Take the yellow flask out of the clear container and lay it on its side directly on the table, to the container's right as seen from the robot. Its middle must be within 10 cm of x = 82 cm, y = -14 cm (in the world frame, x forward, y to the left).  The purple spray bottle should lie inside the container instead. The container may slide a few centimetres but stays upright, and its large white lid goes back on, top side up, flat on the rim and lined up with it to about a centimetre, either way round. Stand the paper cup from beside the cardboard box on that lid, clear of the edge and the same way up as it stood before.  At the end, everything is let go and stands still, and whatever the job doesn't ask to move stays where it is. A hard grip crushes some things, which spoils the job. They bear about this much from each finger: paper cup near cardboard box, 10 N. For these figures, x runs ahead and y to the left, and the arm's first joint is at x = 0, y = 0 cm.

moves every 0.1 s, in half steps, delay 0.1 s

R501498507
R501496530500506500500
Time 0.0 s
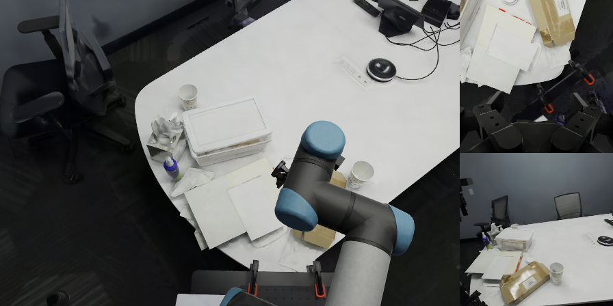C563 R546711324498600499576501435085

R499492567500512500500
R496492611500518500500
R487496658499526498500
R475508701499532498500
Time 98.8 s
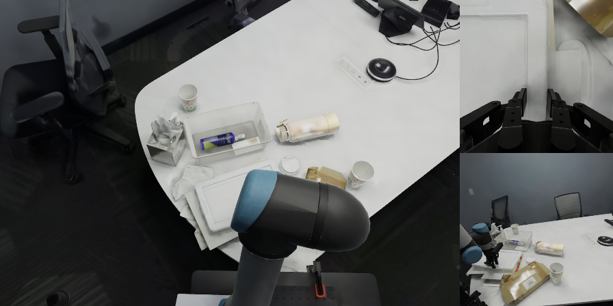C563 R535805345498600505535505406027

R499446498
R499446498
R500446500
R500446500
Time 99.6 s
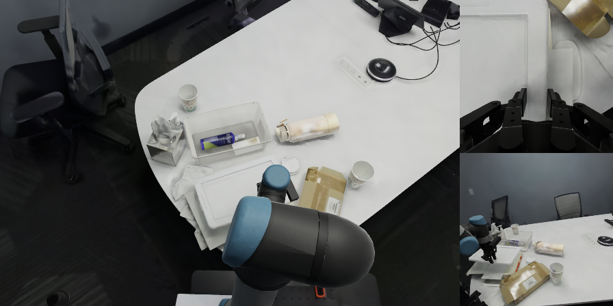C563 R535794345497600504535505406027

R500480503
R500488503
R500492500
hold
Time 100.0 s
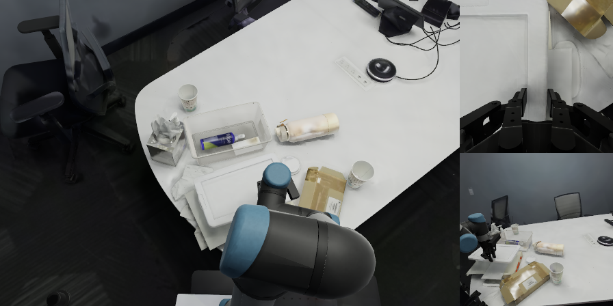C563 R535791345497600504535505406027

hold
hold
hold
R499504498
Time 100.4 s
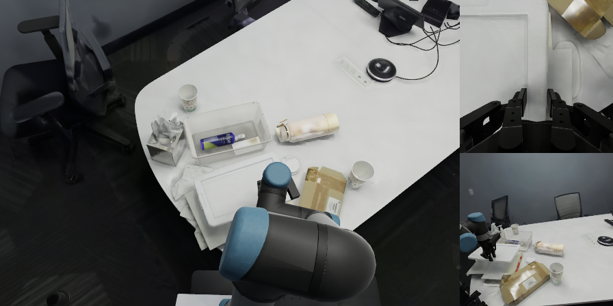C563 R535790345498600505535506406027

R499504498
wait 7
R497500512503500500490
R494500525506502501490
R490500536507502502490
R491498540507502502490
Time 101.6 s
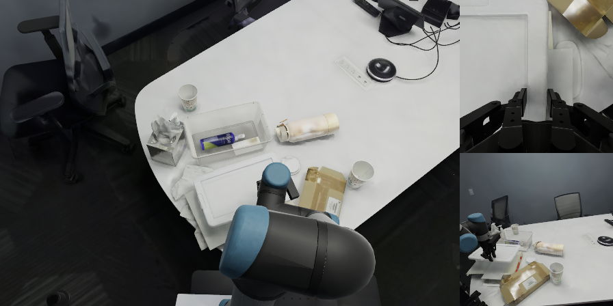C563 R535791346497600505535506406027

R489498544507504502490
R489498547507504502490
R488498550508504501490
R487498548508504501490
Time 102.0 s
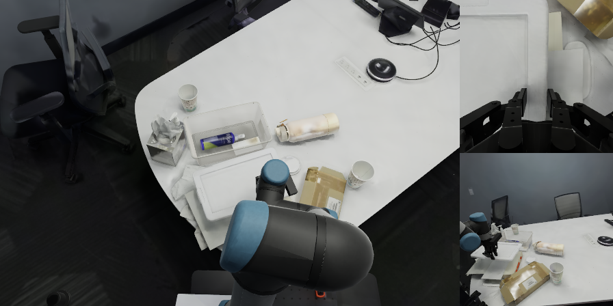C563 R533791351497600508533509406027

R487498548507502502490
R486498550
R487498551
R487498548
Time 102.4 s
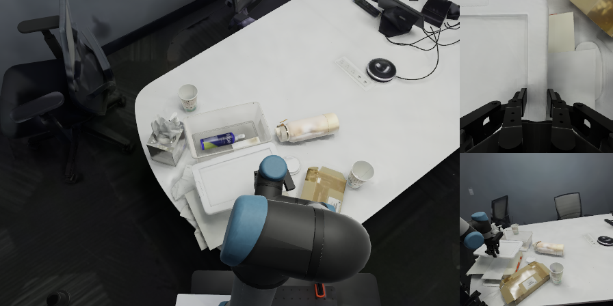C563 R532791356496599511532511406027

R487498548503502500490
R487498548
R487498548
R489498547
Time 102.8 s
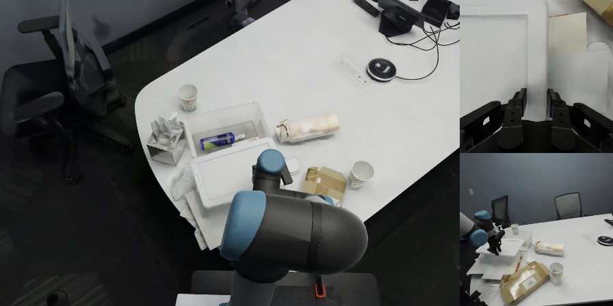C563 R530791361496599511532512406027

R489498547
R489498547500502500490
R487498548
R489498547
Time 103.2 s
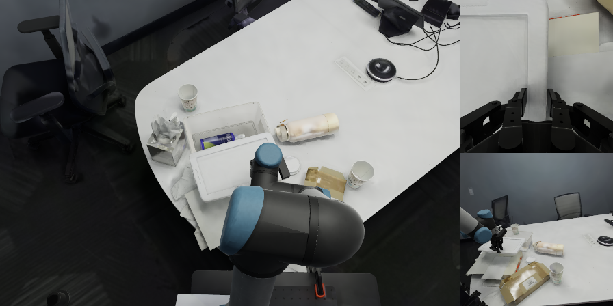C563 R528791367496599512531512406027

R489498547
R489498547
R489498547500502500490
R490498546
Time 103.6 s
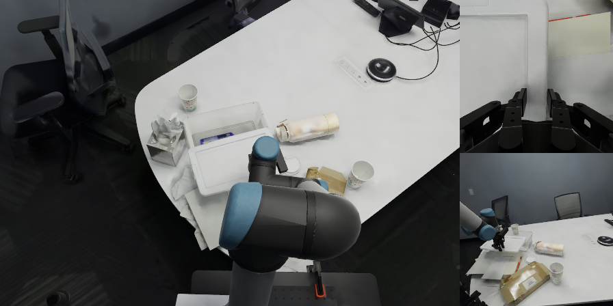C563 R527791373496599512531512406027

R489498547
R489498547
R487498548
R488498546500502500490
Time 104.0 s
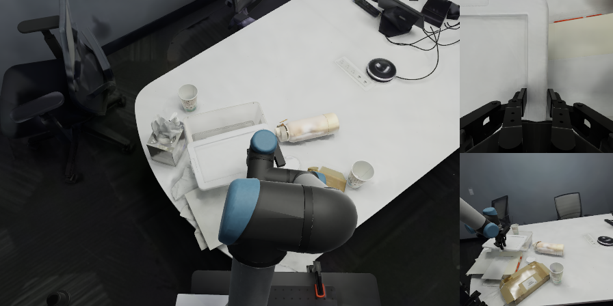C563 R525791378496599512530512405027

R489498547
R489500547
R490500549
R490500546500502500490
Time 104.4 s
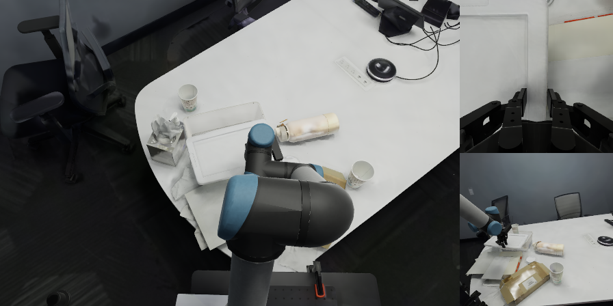C563 R524791383496599512529512405027

R489498547
R489498547
R487498548
R488498546500502497490
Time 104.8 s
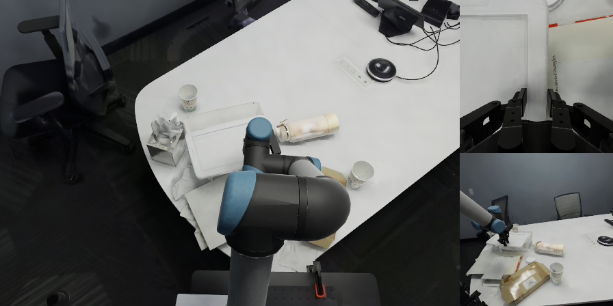C563 R523791388496599511529512405027

R489498547
R489498547
R489498547
R489498544500502500490
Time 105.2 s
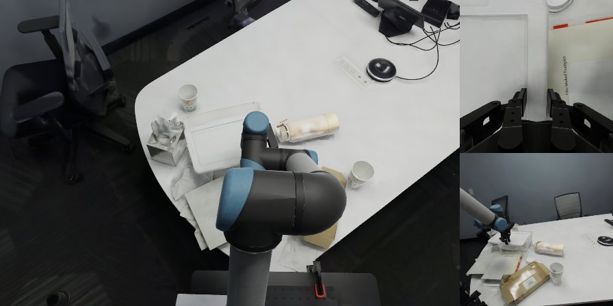C563 R521791393497599511528512405027

R491498543
R491498540
R491498537
R492498535
